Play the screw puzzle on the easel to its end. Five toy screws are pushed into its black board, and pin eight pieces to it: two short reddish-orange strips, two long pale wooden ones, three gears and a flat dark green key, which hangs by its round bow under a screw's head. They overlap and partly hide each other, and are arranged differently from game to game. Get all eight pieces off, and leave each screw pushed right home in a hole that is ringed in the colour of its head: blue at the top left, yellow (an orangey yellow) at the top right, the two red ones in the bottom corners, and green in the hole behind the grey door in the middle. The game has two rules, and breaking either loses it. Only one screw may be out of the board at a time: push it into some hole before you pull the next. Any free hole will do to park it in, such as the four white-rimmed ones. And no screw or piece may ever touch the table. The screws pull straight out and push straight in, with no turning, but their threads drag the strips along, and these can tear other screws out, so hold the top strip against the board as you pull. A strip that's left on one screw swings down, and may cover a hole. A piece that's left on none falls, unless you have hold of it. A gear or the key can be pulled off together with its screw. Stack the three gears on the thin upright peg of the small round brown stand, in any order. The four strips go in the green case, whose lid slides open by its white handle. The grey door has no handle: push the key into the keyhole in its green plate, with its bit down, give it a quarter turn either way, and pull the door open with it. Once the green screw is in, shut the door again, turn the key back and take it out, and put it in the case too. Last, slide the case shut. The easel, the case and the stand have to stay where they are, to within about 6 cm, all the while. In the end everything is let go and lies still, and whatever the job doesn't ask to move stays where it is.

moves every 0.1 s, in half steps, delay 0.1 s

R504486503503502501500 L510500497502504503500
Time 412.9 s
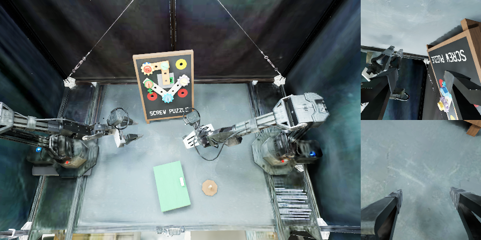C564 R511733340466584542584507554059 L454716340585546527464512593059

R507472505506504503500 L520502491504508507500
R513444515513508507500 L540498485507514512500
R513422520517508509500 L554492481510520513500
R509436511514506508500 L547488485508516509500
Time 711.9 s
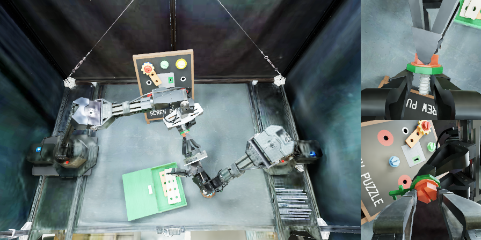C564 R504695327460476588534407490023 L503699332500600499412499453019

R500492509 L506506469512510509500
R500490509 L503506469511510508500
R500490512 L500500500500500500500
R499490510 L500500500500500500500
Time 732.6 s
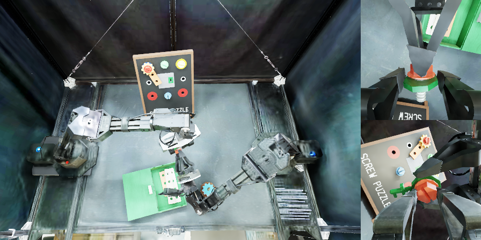C564 R497695309458476588533406491023 L496699311487599499412487454040

L499494507
L500496504
L501496506
L500496504
L501494506
L501496506
L500496504
L500496504
L500496504
L500498504
L501494506
L500494504
L500496504
L500498504
L502496503
L502496503
L500494504
L502496503
L502496503
L502496503
L502498503
L499496503
L500498504
L502496503
L502496503
L500494504
R501500502501500502490 L503500501
R500500504502502503490 L504504495
R503500501 L504504495
R503498494499500503490 L503504498
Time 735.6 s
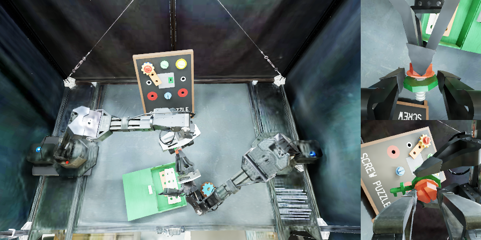C564 R497695309459476588534406490023 L496699311487599499412488454040

R503500489 L500504496
R506502485 L500506496
R510504476 L501504497
R512506468 L500502496
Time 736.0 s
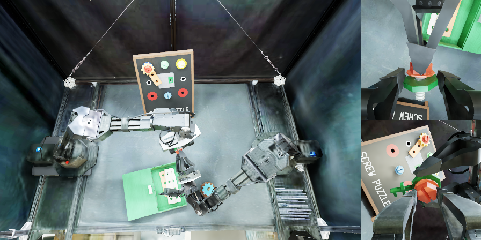C564 R498696308460476588534406490023 L496699311487599498412488454040

R513508463 L499504498
R516510459 L496504497
R511510471497500499490 L499504498501502502490
R506508478
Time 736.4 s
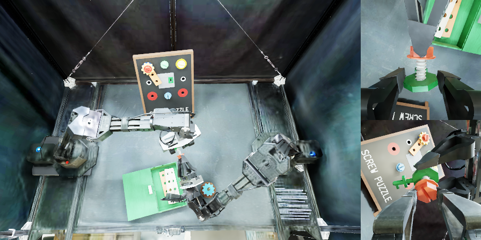C564 R500697304460476588534406490023 L496699311488599498412488454040

R496506497495504498490 L497494502503508501490
R491504509495506498490 L495484507504512500490
R488494516496504500490 L493474516509520500490
R490488515495502503490 L492472523513526499490
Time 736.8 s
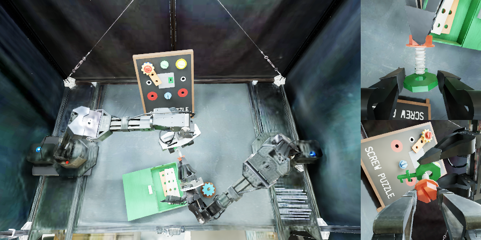C564 R500698303461479590533406492023 L495698312486599501410488457040

R492486511 L488466532516534500490
R496486505 L487460535517540502490
R497486502 L485456538520540503490
R498486501 L485458538519540505490
